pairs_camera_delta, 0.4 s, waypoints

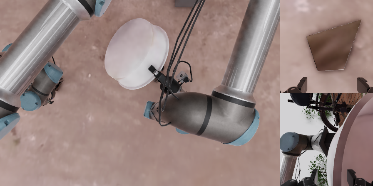R 36 -110 1006, -67 -57 -47, -30 -37 88, 56. L -414 -23 1213, -1 -18 98, 56 -81 -14, 87. Camera 1282, 1 18 -98

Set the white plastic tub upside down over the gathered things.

R: position x=+64 y=+8 z=+51 rotation rx=-24.4 ry=-10.8 rz=+9.1 grip=+22 | L: position x=+0 y=+0 z=+0 rotation rx=+0.0 ry=+0.0 rz=-0.1 grip=+1
